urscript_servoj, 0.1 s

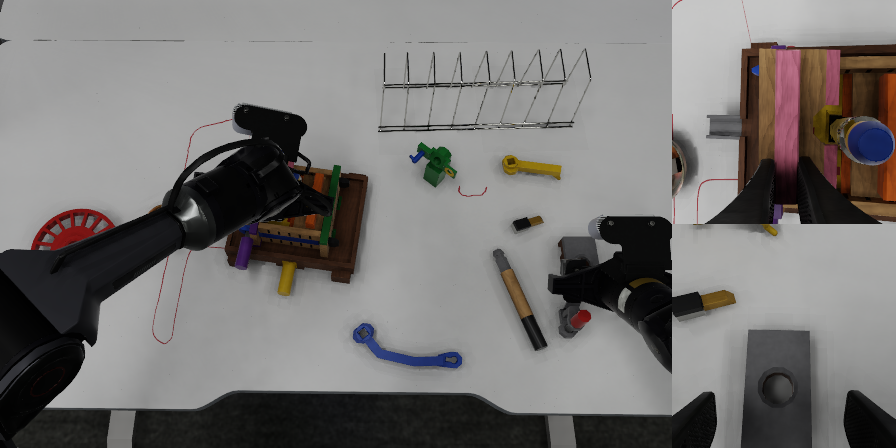R joints -15 87 -22 -41 -9 30, 299 -341 60, 60 0 -80, 1 -100 1, 69. L joints -42 109 -78 26 52 -47, 364 93 121, 38 11 -92, -12 -98 -17, 12. Camera -7 -10 853, 42 1 -91, 2 -100 -1
servoj([-0.2701, 1.5155, -0.3781, -0.7168, -0.1569, 0.5220]) # right
rq_move(80) # right
servoj([-0.7378, 1.8980, -1.3590, 0.4451, 0.9109, -0.8150]) # left
rq_move(226) # left

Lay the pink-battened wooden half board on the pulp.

rq_move(78) # right
servoj([-0.7532, 1.9038, -1.3556, 0.4577, 0.9203, -0.8447]) # left
rq_move(255) # left
